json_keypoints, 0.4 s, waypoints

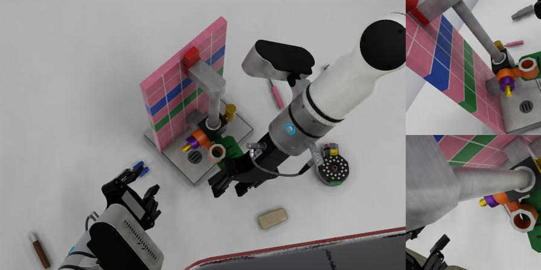R 276 -16 126, -19 52 -83, 3 -84 -53, 36. L 304 113 123, 71 -39 -59, -70 -48 -52, 32. Camera 100 55 831, 35 -6 -93, -16 -99 0
{"right": {"points": [298.8, -78.7, 225.8, 275.0, 7.4, 140.8, 276.9, -40.3, 110.7]}, "left": {"points": [219.3, 159.7, 194.0, 285.6, 100.9, 109.0, 322.3, 125.8, 136.2]}}

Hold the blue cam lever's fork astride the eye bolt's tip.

{"right": {"points": [298.6, -78.7, 225.8, 275.0, 7.8, 141.0, 276.9, -40.6, 110.5]}, "left": {"points": [254.1, 263.4, 160.9, 288.0, 181.4, 75.9, 332.1, 210.3, 82.2]}}
